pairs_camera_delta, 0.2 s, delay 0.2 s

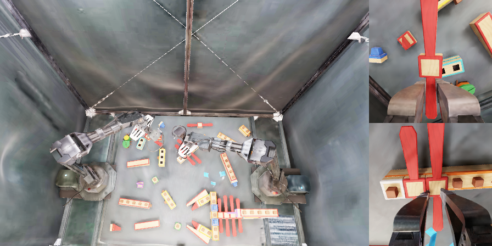R 27 157 1227, -6 39 92, 76 -58 30, 12. L -222 60 1210, -1 42 91, -56 75 -35, 10. Camera 1235, 2 -43 -90

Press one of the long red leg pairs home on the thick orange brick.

R: position x=+2 y=-7 z=-46 rotation rx=-0.1 ry=+0.1 rz=-2.0 grip=-1 | L: position x=-1 y=+4 z=+4 rotation rx=-0.7 ry=-0.7 rz=+0.3 grip=-10
